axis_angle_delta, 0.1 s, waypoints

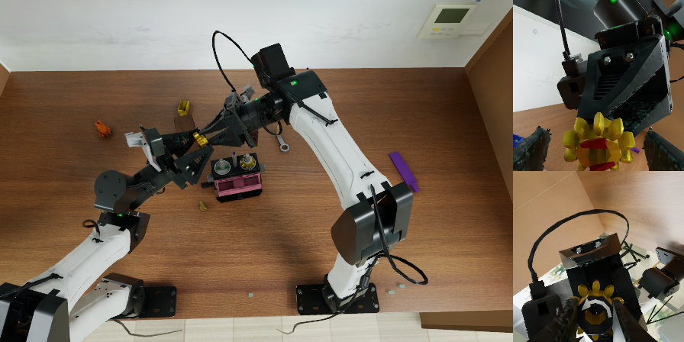R 301 47 316, -16 89 -43, -44 -46 -78, 22. L 290 65 308, 57 -80 21, -81 -48 34, 64. Camera -46 -36 878, 43 -2 -90, -2 -100 2

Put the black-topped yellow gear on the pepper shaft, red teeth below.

right position: 0.1 0.0 0.0; rotation: 0.42 0.05 -0.91 0.3; gripper: 0.0
left position: -0.1 0.0 0.2; rotation: 0.03 0.98 -0.19 0.5; gripper: 6.5
